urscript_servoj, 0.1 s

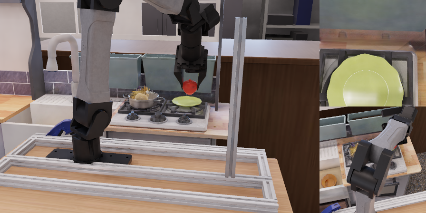R joints -38 98 75 -40 -22 -35, 327 -202 96, 57 4 -82, 5 -100 -2, 41. Camera -677 -299 379, 93 17 -33, 18 -98 0
servoj([-0.6614, 1.7108, 1.3051, -0.6933, -0.3916, -0.6051])
rq_move(115)

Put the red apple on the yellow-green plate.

servoj([-0.5957, 1.7624, 1.3600, -0.6482, -0.3397, -0.5010])
rq_move(154)
